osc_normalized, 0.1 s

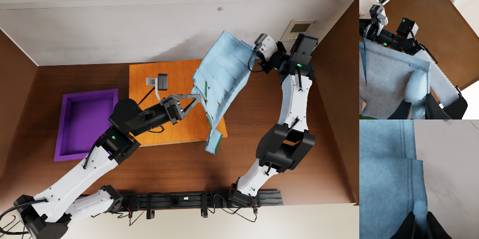R 522 -341 326, 82 40 -42, 57 -66 49, 11. L 243 -76 453, 37 -92 11, -57 -13 81, 12. Camera -33 -29 918, 42 0 -91, -3 -100 -1

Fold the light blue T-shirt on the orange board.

[0.011, 0.017, -0.031, 0.000, 0.000, 0.000, 1.00, 0.033, 0.039, -0.041, -0.002, 0.007, 0.011, 1.00]
